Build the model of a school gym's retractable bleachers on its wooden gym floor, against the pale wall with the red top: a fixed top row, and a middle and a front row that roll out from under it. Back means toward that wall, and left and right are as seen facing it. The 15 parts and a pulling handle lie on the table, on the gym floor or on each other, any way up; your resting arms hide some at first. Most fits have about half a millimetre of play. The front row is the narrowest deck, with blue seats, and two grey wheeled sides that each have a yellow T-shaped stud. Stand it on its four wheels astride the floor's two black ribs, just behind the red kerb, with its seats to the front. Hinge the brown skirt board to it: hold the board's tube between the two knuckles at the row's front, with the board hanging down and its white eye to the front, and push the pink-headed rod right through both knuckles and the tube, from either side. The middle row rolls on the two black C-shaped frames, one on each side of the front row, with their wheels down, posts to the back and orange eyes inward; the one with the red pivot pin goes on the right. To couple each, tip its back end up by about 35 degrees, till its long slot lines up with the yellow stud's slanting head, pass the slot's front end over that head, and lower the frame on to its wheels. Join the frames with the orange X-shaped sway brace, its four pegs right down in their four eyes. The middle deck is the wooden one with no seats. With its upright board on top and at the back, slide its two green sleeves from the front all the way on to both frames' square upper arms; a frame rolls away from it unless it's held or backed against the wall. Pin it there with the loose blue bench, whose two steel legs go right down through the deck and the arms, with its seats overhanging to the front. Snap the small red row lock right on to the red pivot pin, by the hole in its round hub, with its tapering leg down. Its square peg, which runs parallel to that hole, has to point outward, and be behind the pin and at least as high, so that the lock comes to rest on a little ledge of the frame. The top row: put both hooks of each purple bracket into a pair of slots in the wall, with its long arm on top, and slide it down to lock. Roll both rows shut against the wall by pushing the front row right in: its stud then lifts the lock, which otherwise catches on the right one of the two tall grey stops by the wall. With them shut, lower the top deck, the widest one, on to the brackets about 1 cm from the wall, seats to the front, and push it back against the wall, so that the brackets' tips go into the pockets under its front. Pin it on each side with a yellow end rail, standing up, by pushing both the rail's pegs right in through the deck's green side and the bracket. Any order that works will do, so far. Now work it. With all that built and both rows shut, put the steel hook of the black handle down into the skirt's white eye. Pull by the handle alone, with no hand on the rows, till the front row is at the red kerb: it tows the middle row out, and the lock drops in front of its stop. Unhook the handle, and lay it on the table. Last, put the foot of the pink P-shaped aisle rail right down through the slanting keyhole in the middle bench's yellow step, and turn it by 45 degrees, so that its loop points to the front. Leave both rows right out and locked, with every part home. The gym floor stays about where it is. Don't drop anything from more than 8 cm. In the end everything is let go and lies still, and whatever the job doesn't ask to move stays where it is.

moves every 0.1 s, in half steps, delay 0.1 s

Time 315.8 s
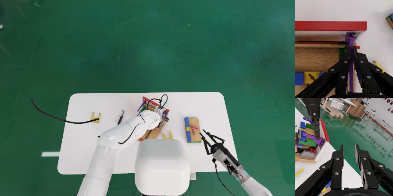C561 R578769341445511583566444551021e627708243 L532812383525587543586500449006e466707307

L501500497
L501498495
L500500496
L495502496502500499495
L494502494
L494502494
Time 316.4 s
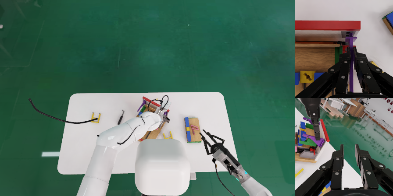C561 R578769341445511583566444551021e627708243 L534812381526586543586500448006e465706307

L492502498
L493502500
L490502503
L492502502
L492502502
L494502501
L494502501
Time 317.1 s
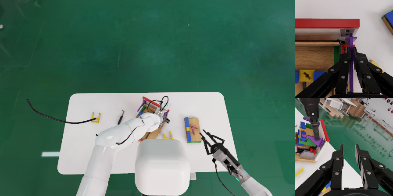C561 R578769341445511583566444551021e627708243 L534812381526586543586500448006e463706307

L496502500
hold
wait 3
L497500502
L493498504500502500494
L498500504
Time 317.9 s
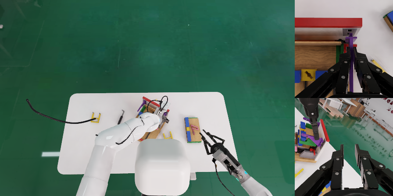C561 R578769341445511583566444551021e627708243 L532812381526587543585500448006e463706307

L504500502
L508500502
L513500502
L510500501
L511500498
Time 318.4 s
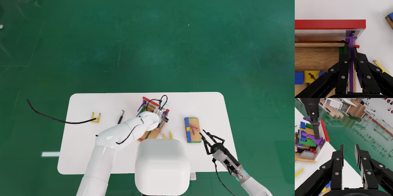C561 R578769341445511583566444551021e627708243 L532812383526586543586501448006e464707307

L509500499
L509498499
L511498498
L512498500
L510498501
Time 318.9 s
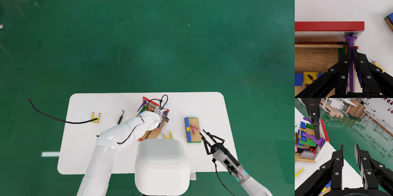C561 R578769341445511583566444551021e627708243 L533812383526586543585500448006e465707307

L509498499
L510500501
L509500504
L509500504
L509500504
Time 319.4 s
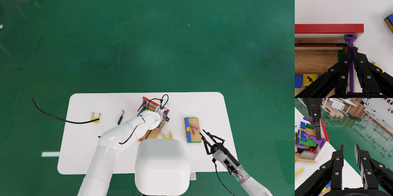C561 R578769341445511583566444551021e627708243 L534812384526587543585500448006e467707306

L509504504
L508508502
L504510500
L503510498
L503508498
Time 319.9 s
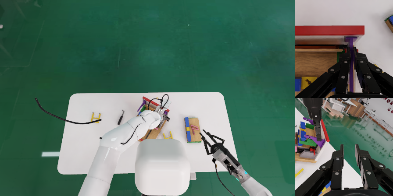C561 R578769341445511583566444551021e627708243 L534814385526586543585500448006e468708306

L503508498
L504504500
L503504498
L500500500
hold
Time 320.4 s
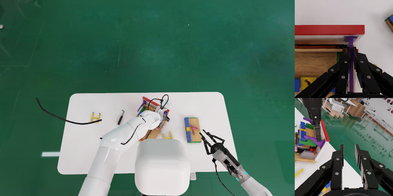C561 R578769341445511583566444551021e628708243 L534814385526586543585500448006e468709306

hold
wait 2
R503488493500496493500 L500500500500500500514
R507474489501490486500 L500500500500500500510
R521466497506486475500 L500498500500500500508
R528466504511482468500
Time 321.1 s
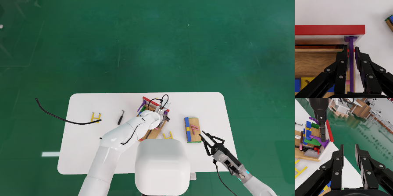C561 R578767338440516578556439556021e629703241 L534814385526586543585500448015e467708306

R523476512510480466500 L497488495
R516482519510478466500 L492478491
R512488523510478466509 L484464489
R508494525511478468509 L480456486
R505500525511476468511 L471458487497490495500
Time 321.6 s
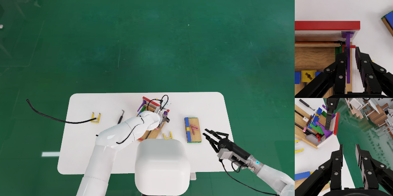C561 R582765341432531567524423559028e628697244 L533808380527587542585499448015e461704308

R500508523508474467507 L461464489491482489500
R498512524507474468509 L442468488488480488500
R497514525507476468507 L435468485487478487500
R497522523507478468509e482490548 L429470486488480488500
R501520525508478467507 L429472486491480489500
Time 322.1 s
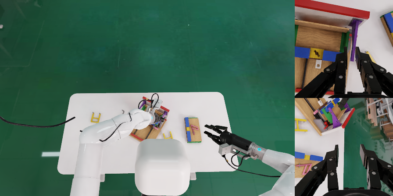C561 R584770345431548555488418556041e625696256 L522801375530588538592485463015e446699309

R501522525509478464509 L428474485491480489500
R500524523507478465507 L430476484491484489500
R503520528508478467509 L428476485491482489500
R503526528508478467507 L428478485489480490500
R503534524507478465507e469468546 L430478484489482490500
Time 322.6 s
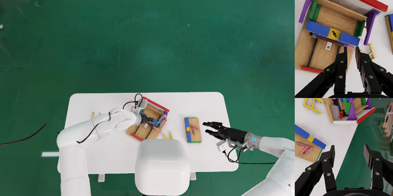C561 R586778351439565546453424545055e619691266 L506795369533588535594473480015e427696306

R503532524506476466500e466466548 L430478484488482488500
R500526531507476468500 L429480482488482488500
R498538524507474468500 L427480483489484490500
R503550517505474469500 L429480482488484491500
R502550520505474469500 L429480482487484489500
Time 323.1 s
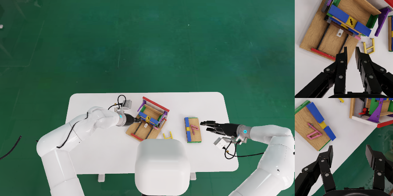C561 R588790356453580537423442526059e611686278 L489790363538588529592461498015e409695298

R505560516502474468500e453496549 L430480481488484488500
R502560515502472468500e447500552 L427482483489482490500
R498562520503474470500 L429484482491482489500
R497566518505476469500 L430482481491482489500
R503572512505476469500 L428486478491482489500
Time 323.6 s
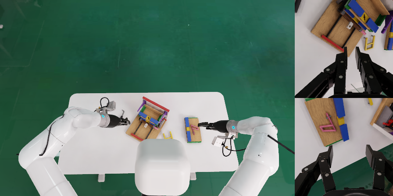C561 R590805360468589531407464507059e602685286 L474786358542587527588453513015e398695290

R502566515505478469500 L431484478491480489500
R501540509503488482500e461494528 L455492487494488494500
R497542507502486485500e458502527 L457492486495488496500
R501556518506484478500 L448486482495484491500
R494574510503482475500 L431484478494480490500
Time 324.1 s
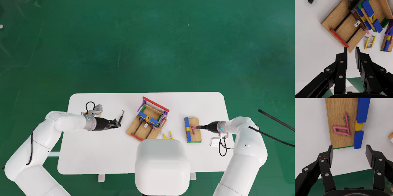C561 R592818364482593532402484491059e593686293 L461783354545585527581448526015e389695280

R494576510502482476500 L428486478491480489500
R493560511502484480500 L430486477489480490500
R490550506501488486500 L431486478488480488500
R494528501500494493500 L436486478490482487500
R496512498 L440490482491482489500
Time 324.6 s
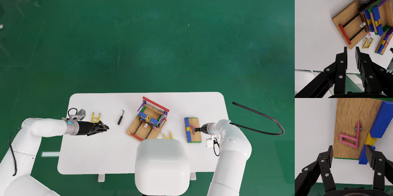C561 R591831366493594532402500480059e585691297 L445779348549583528570444543015e382695270

L457494486493486492500
L467496487493488492500
L471498487493490492500
L472500489493490492500
L478500490494492494500
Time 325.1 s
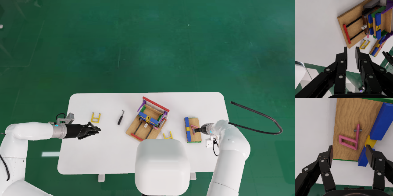C561 R591831366493594532402500480059e585692298 L436778345552581528561442553015e380696264

L483500491495494496500
L487500494496494498500
L491500496
L490502494495494496500
L488504496493490492500
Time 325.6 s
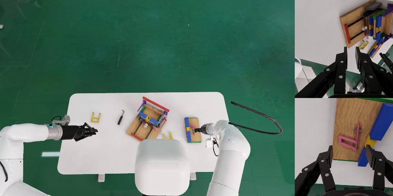C561 R591831366493594532402500480059e585692298 L433778343553580528557442558015e379696263

L487506494493490492500
L494504494495494496500
L498504497e497492495
Le498490497
L499494505
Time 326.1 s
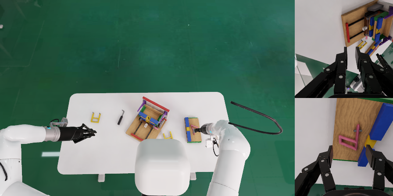C561 R591831366493594532402500480059e585692298 L431779342554579528552442563015e379696263

L499494505
hold
hold
hold
hold
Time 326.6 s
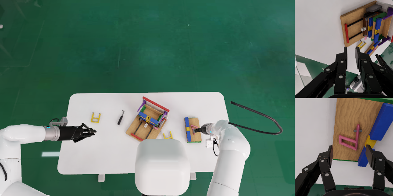C561 R591831366493594532402500480059e584693298 L431779343554579528552442563015e379695263

hold
hold
R497522511
R492546521
R485552514
R483548503
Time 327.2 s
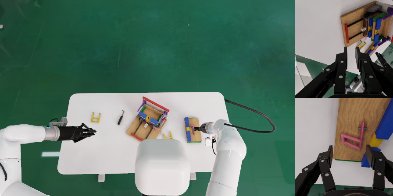C561 R591837370494594533402500480059e583699298 L431779343554579528552442563015e379695263

R489534502
R491526501
R494520501
R492516502
R493510500
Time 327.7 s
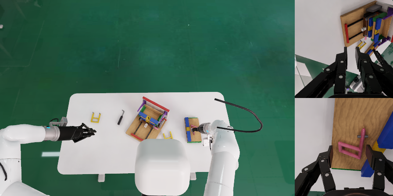C561 R591843371494594533402500480059e581708298 L431779343554579528552442563015e379695263

R493506500
R497502502500498500460
R496500500500498500460
R496500500500500500460
R497500499500500500460
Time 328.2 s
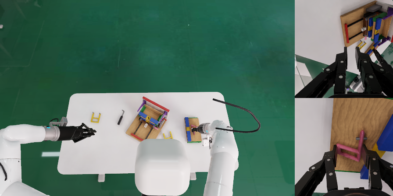C561 R590843371493594533402500480044e581710298 L431779343554579528552442563015e379695263

R497500499500500500460
R497500499500500500460
R498490501
R498478501
R503458505
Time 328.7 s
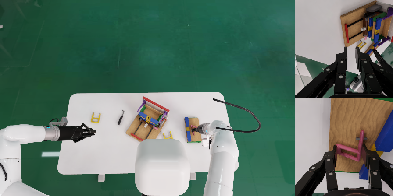C561 R589841370493595532402499480044e581706298 L431779343554579528552442563015e379695263

R506444510
R508458514
R510478513
R509494504
R509498499
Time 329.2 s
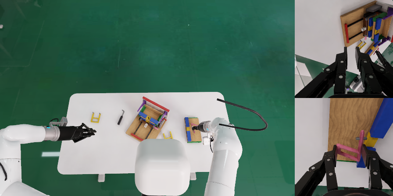C561 R589835371493594532402500479044e581700299 L431779343554579528552442563015e379695263

R508498502
R508498502
R505498501
hold
hold
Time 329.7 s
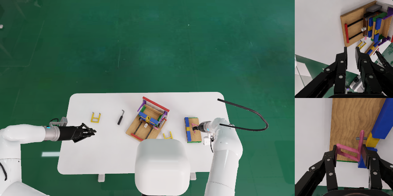C561 R590835371493594533402500480044e582699299 L431778343554579528552442563015e379695263

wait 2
R500486496498500504490
R500474488497500507490
R502472468497494507490
R500478449497486507490
R500486442499482505490
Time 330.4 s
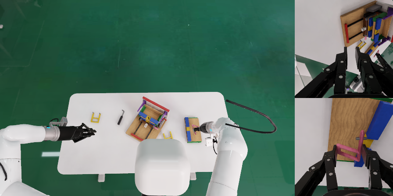C561 R589831364487595529404496473044e586695297 L431779343554579528552442563015e379695263

R506490443500478504490
R505498441500476504490
R504504440500476504490e537490476
R500508434502476503490e535492477
R500510434502476503490
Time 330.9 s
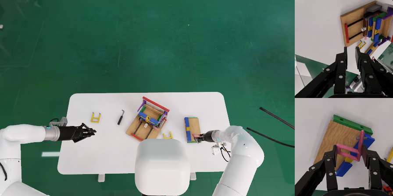C561 R588832348478594525414494449044e597691290 L431779343554579528552442563015e379695263

R503512438503476501490
R503514438504476500490
R499516436505476501490
R503518438504476500490
R504524437503476498490e529510474
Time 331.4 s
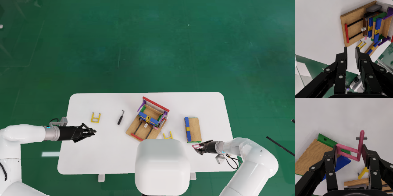C561 R588836331472593523432498427044e607691282 L431778343554579528552442563015e379695263

R501522443503478498490
R501516460502488499490
R501518471502492499490
R500520477499492498490
R499522475499494498490e494512506
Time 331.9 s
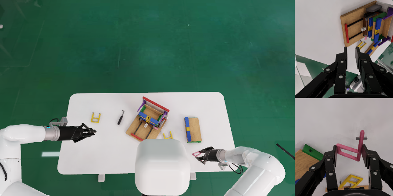C561 R589841323472593521442501419044e611693279 L431778343554579528552442563015e379695263

R498518480499492498490
R494514482
R495508491
R497508495500498500490
R498512497499498498490
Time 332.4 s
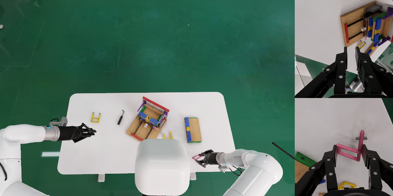C561 R588843320471594520444501417044e610695280 L431778343554579528552442563015e379695263

R501516495
R500516496499498498490
R499510498
R498504501
R497500502
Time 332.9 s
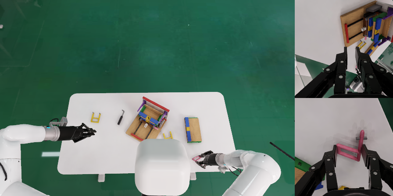C561 R589846319473594519445501417044e610696280 L431778343554579528552442563015e379695263

R494500501
R494500501
R497500502
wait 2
R498504501
R497508499
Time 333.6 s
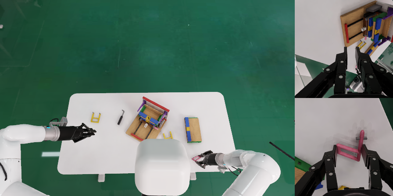C561 R588846319472594519445501417044e610697280 L431778343554579528552442563015e379695263

R497510499
R500512500
R502508499
R502504499
hold
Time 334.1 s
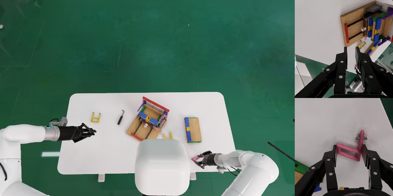C561 R588848319472594519445500416044e609698280 L431778343554579528552442563015e379695263

hold
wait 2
R502500499499500498516
R500498500499500498516
R498498501500500500513
R500498500
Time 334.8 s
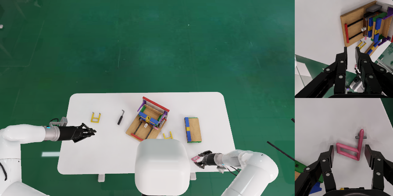C561 R588848319473594519445501416058e609697281 L431778343554579528552442563015e379695263

R505490497
R508480493
R510468494
R513460495
R512458500501514506500
